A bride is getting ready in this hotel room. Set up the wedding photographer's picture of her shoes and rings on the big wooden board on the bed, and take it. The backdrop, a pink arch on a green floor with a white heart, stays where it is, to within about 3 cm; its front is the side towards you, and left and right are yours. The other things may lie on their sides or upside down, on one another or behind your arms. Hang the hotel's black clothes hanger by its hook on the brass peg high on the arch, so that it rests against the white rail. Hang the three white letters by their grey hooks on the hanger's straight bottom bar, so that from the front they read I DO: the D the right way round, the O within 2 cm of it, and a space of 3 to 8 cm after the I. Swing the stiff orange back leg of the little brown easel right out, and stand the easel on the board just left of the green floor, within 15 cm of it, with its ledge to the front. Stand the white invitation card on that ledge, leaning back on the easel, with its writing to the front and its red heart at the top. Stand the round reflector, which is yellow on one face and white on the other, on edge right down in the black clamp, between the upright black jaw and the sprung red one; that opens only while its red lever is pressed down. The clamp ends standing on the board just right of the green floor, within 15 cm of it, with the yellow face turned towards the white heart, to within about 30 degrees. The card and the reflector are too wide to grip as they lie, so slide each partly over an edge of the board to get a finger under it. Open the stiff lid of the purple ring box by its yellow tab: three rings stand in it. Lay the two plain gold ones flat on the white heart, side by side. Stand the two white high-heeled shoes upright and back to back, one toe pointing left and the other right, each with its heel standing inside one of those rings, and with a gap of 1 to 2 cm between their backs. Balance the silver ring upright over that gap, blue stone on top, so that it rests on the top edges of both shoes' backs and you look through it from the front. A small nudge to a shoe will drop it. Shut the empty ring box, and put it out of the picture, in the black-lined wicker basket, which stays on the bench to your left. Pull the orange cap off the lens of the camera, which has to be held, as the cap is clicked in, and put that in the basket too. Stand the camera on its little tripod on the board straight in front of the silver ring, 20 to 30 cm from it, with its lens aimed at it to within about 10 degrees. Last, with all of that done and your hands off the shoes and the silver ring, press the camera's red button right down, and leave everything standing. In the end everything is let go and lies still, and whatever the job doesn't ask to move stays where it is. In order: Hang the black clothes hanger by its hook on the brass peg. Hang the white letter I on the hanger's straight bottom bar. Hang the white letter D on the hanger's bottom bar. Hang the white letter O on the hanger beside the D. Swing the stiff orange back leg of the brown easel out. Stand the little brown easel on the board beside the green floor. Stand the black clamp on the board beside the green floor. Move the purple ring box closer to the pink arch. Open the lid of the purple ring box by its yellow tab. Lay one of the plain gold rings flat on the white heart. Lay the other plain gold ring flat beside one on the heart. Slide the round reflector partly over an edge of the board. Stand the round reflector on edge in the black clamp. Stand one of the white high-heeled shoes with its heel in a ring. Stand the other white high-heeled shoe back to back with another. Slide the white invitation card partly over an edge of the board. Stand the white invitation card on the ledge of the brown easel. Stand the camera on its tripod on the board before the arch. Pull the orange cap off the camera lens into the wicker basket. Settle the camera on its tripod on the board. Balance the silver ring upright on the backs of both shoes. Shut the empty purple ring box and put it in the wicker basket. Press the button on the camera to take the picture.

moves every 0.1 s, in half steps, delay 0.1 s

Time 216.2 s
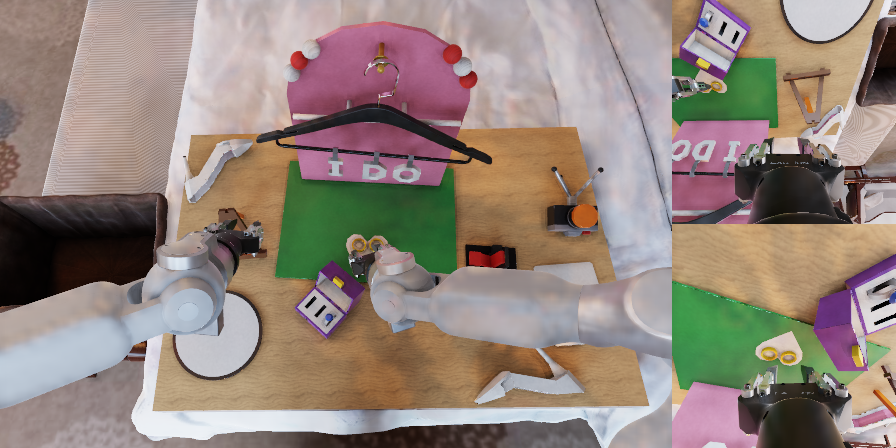C566 R508739339484580558404501471039e593629272 L451693334501577563400497505039e369620248

L474544484472502503536
L468550485471502505526
L467560481469502504508
L477540490480502502500
L477542487480502502500
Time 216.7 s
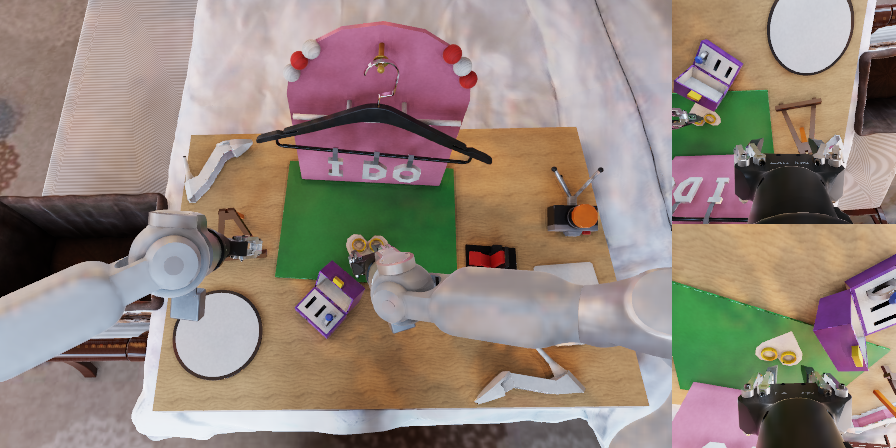C566 R508739339484580558404501471039e593629272 L445704330500590543400497508075e369620249

L476556479475502503500
L476550486479500504500
L478550485478502503500
L477556481475504503500
L476550486479502504500
